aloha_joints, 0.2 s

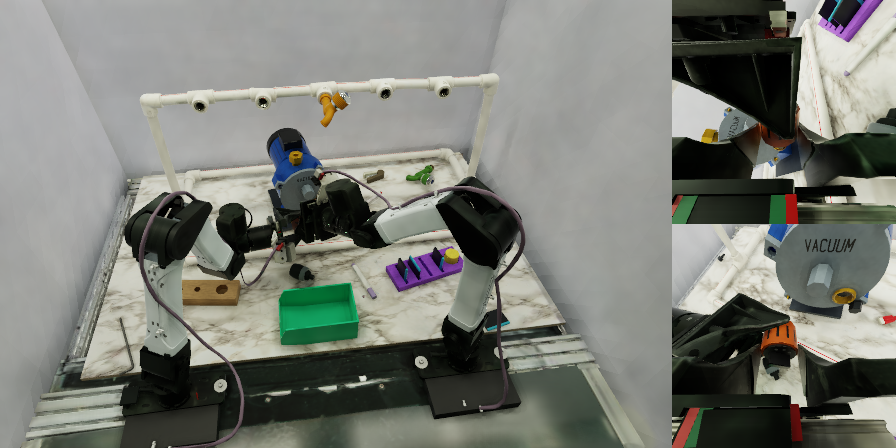R joints 42 92 47 21 6 15, 339 -7 142, 74 53 -40, 50 -85 -20, 53. L joints -26 112 38 70 52 67, 359 11 130, 21 -98 -4, -44 -6 -90, 52. Camera -425 22 886, 71 -9 -70, -12 -99 0
[-0.456, 1.949, 0.668, 1.217, 0.904, 1.163, 0.61, 0.731, 1.605, 0.828, 0.362, 0.113, 0.262, 0.61]

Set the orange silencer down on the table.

[-0.456, 1.949, 0.668, 1.217, 0.904, 1.163, 0.13, 0.731, 1.605, 0.828, 0.361, 0.113, 0.262, 0.86]
